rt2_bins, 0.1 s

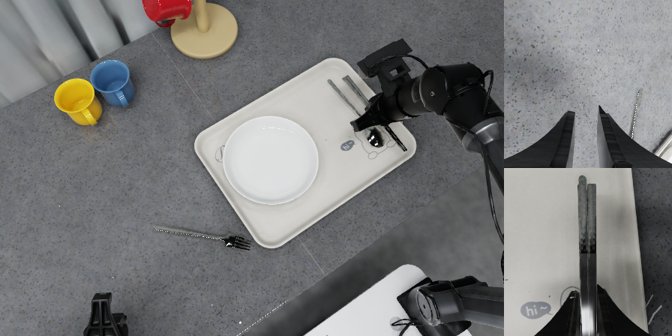R 337 -405 76, 41 -6 -91, -7 -100 4, 11. L 263 164 114, 48 -17 -86, 71 -50 50, 18. Camera 150 0 746, 30 -21 -93, -56 -83 0

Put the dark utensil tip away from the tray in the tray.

0 129 131 124 128 128 131 255 128 128 128 128 128 128 208
